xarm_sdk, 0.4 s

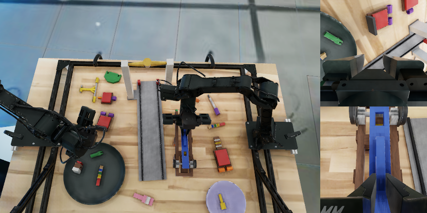R -14 -116 110, -59 1 -80, 0 100 1, 10. L -29 247 155, 32 -36 -88, 84 -32 43, 34. Camera -307 -1 1037, 40 -1 -92, 1 -100 2
right.set_servo_cartesian([-14.3, -116.4, 109.6, 179.4, -36.4, -179.7])
right.set_gripper_position(104)
left.set_servo_cartesian([-29.3, 247.4, 154.6, 153.7, 11.5, 63.3])
left.set_gripper_position(360)

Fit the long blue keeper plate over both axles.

right.set_servo_cartesian([-6.2, -116.3, 108.8, 179.4, -36.3, -179.7])
right.set_gripper_position(0)
left.set_servo_cartesian([-29.6, 247.5, 154.5, 153.8, 11.4, 63.2])
left.set_gripper_position(356)
